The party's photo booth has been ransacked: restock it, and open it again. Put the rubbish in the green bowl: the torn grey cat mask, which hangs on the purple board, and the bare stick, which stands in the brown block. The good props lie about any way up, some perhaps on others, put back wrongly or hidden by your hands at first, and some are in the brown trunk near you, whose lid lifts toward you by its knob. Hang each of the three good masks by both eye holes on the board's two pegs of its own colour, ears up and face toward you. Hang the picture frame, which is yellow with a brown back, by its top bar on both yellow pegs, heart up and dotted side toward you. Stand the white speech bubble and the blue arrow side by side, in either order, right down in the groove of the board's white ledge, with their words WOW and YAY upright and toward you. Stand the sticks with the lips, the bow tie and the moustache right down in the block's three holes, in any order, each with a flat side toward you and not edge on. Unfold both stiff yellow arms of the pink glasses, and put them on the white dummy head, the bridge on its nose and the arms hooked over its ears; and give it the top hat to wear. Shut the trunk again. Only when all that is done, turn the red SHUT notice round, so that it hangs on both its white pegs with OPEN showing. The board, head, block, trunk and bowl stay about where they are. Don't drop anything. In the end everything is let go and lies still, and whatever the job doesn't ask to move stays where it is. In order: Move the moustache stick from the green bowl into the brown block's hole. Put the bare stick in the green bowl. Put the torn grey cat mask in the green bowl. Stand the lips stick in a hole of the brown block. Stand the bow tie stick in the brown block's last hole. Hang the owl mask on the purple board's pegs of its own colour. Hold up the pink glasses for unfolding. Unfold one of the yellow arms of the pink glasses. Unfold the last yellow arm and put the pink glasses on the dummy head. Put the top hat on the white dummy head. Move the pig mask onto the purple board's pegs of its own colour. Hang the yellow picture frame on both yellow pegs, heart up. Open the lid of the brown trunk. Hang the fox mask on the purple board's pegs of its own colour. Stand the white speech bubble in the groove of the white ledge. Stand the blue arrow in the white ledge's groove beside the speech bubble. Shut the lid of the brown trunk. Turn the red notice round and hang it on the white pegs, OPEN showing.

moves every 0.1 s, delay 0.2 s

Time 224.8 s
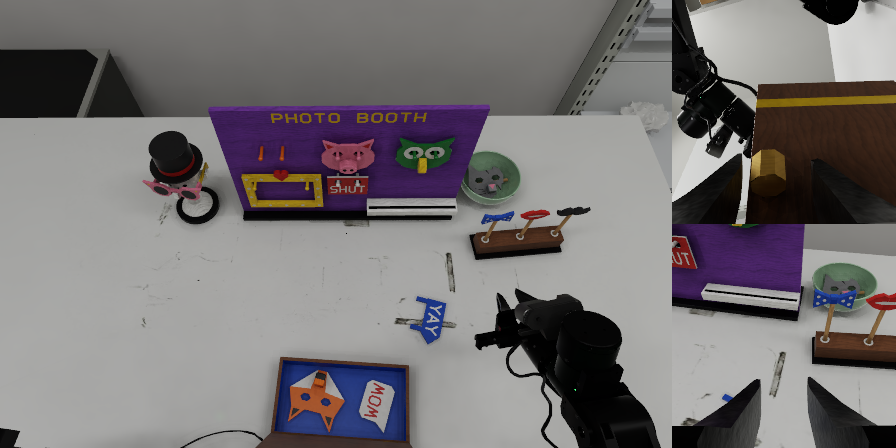C561 R567677316485550585598500517027 L501688255598493519502597525037

hold
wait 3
R495503498499496496500 L496500499
R489506496497492493500 L492500498
R475513491494482484500 L484503497
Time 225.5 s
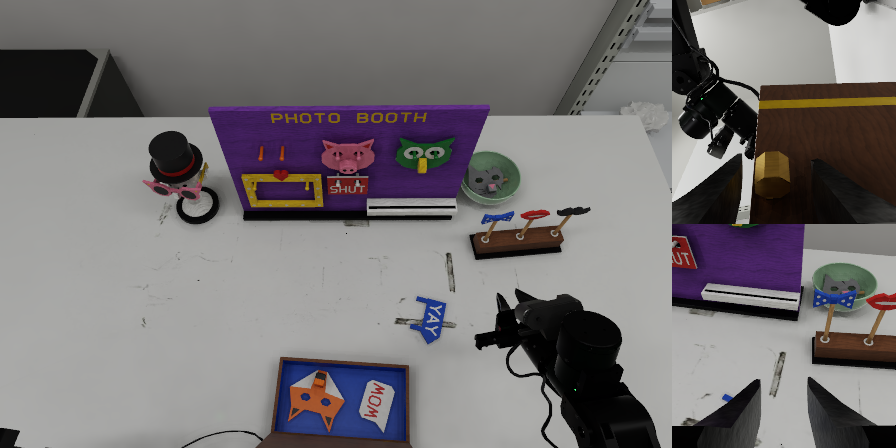C561 R567677316485550585598500518027 L501687255598493519502597525037

R465518488492475478500 L478506497
R457523485491467471500 L481507498
R454526483491462468500 L487508499501499503500
R452527482492458467510 L494507500501499503500
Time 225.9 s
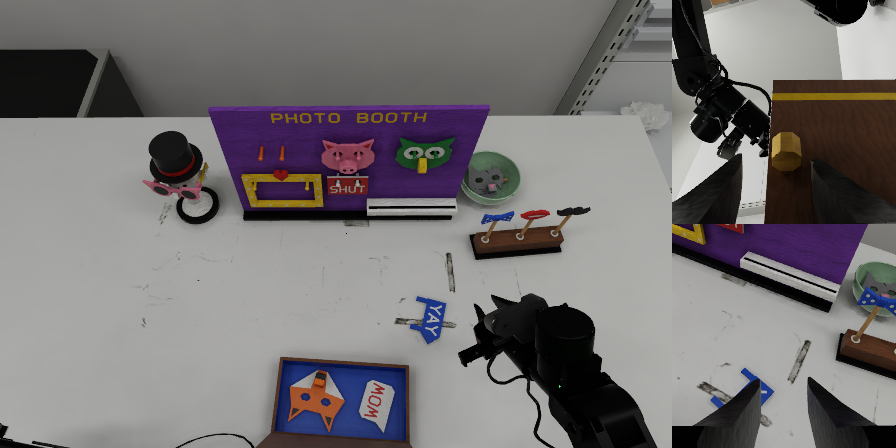C561 R558680314476557579592487537027 L496686254598490518505597524037

R453527481493457468510 L498505500
R453526481494455469505 L500503500
R454525481495454470500
R454525482495453472500
